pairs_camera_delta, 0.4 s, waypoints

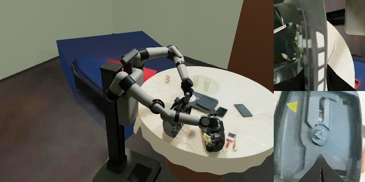R 495 252 1595, 14 36 92, 99 -12 -10, 0. L 248 139 1733, -63 57 53, -67 -75 1, 25. Base. Camera 1241, 0 -83 -56

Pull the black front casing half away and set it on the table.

R: position x=-9 y=-35 z=-45 rotation rx=+0.3 ry=-0.6 rz=+1.2 | L: position x=-38 y=-61 z=+64 rotation rx=+0.7 ry=-14.2 rz=-8.9 grip=-25 | base forward=+0 left=+0 turn_left=+0.0
